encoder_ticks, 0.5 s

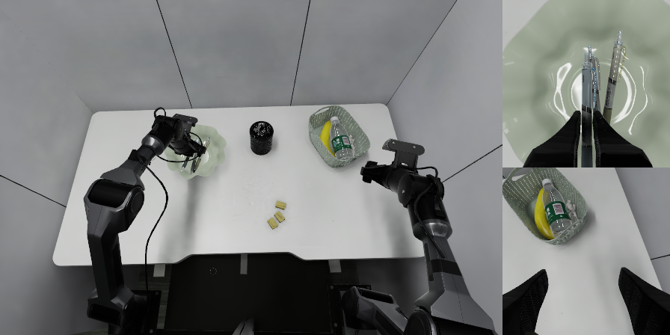R joints -12 74 -51 -2 37 3, 319 -381 221, 55 -13 -82, -24 -97 -1, 73. L joints -12 130 -102 2 55 -1, 481 188 60, 18 -3 -98, -25 -97 -2, 10. Camera 17 -36 899, 43 1 -90, -2 -100 -2
1913,2886,1465,2021,2473,2077,73,1908,3523,886,2075,2676,2040,10

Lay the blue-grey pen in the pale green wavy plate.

1913,2886,1465,2021,2473,2077,73,1921,3547,879,2052,2638,2085,5
